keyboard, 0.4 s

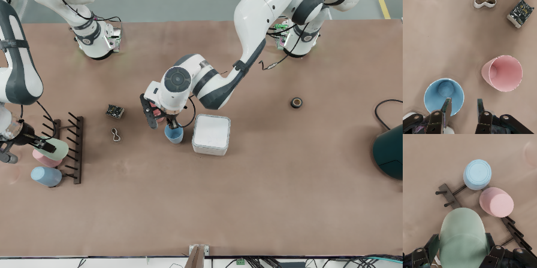R -592 839 266, 1 100 -1, -91 1 41, 65. L -148 874 393, -21 97 12, -35 -19 91, 36. Camera 1054, -2 94 35, 100 2 0

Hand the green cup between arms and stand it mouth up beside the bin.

R> d45 r14 w23 k5 q1 l15 x39 L> a8 r20 i10 q8 j10
